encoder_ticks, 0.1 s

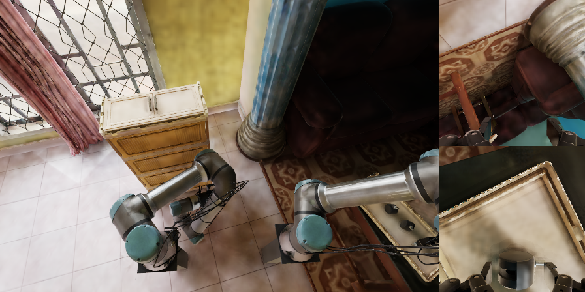R joints -15 -54 104 -139 -90 -102, -32 -917 557, 0 0 -100, 6 100 0, 67. L joints 38 12 119 -295 -105 33, 317 -8 422, 36 -90 -26, 86 22 46, 72. Camera -124 43 1628, 54 -3 -84, -6 -100 0
1876,1434,3226,461,1023,887,67,2478,2180,3399,-1305,848,2418,72

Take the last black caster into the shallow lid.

1877,1356,3203,559,1023,888,67,2478,2180,3399,-1305,848,2418,72
